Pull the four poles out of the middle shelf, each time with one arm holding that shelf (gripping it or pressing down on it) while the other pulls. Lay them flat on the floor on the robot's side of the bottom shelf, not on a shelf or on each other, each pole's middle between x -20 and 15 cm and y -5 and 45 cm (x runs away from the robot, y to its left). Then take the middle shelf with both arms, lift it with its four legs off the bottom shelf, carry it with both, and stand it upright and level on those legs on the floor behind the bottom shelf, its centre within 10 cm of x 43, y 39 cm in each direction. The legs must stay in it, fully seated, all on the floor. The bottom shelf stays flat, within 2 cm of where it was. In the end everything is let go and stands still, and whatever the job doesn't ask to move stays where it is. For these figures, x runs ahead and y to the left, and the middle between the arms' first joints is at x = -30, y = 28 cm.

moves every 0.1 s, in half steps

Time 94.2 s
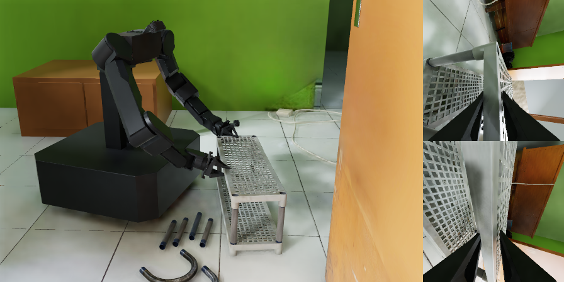C520 R518682658594534501534406502030e446613609 L533681754566525429500406467032e459623833

R506490504 L507492505
R506484504500500496490 L507486505
R505480506 L506480504501500497490
R504478509 L505478506
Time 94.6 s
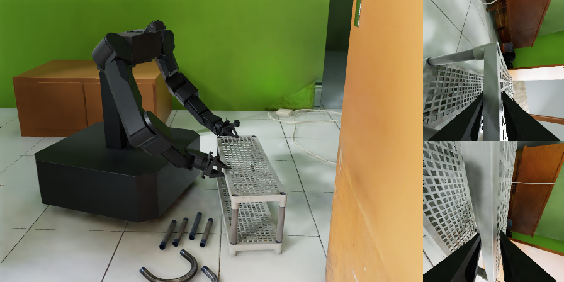C520 R518682658594534500534406502030e446612609 L532681753566526430501406466032e459623833

R505476506 L505476506
R505470506 L506470508
R505464506 L508466507
R505454506502498495490 L511456508
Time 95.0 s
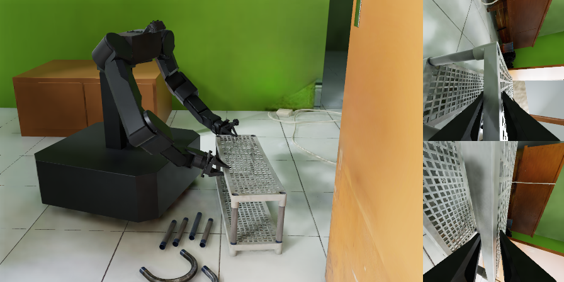C520 R518680658594535499535406503030e446611608 L531680754566527430502406466032e459622834

R507446505502498495490 L513448507
R508440507502496495490 L514440506501500493490e493478521
R508438507502496495490 L514438506501500493490e490478521
R506452508502498495490 L513450507499500494490
